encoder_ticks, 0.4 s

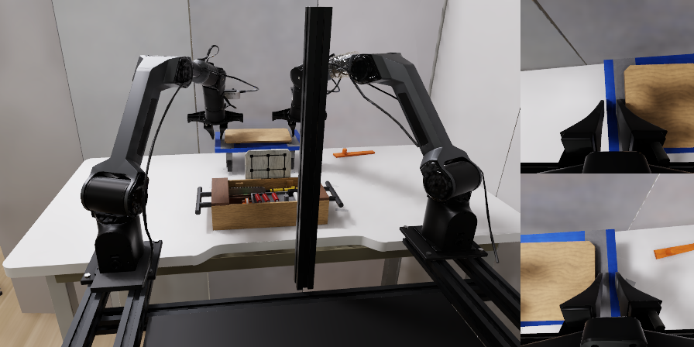R joints 25 133 -113 -18 51 36, 528 -120 105, 45 -2 -89, -5 -100 0, 20. L joints -21 134 -112 11 47 -23, 541 131 102, 46 -2 -89, -7 -100 -1, 19. Camera -617 126 475, 91 -10 -40, -11 -99 0
2330,3556,763,1844,2632,2456,20,1807,3569,768,2175,2587,1786,19

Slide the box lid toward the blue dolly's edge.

2345,3573,745,1841,2633,2468,20,1788,3580,749,2179,2594,1761,20
